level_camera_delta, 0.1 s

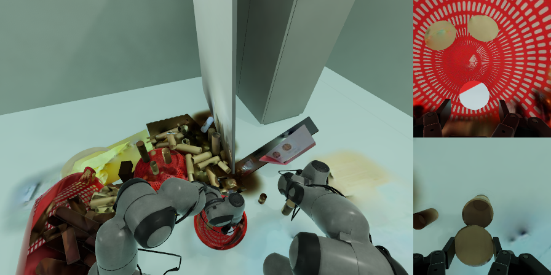R 454 991 449, 0 100 1, 77 1 -64, 54. L 120 1125 368, 0 100 1, 68 -1 74, 68. Camera 1180, -1 73 69, 100 1 0

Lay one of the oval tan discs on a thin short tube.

R518511519499501501460 L498523497499500500500
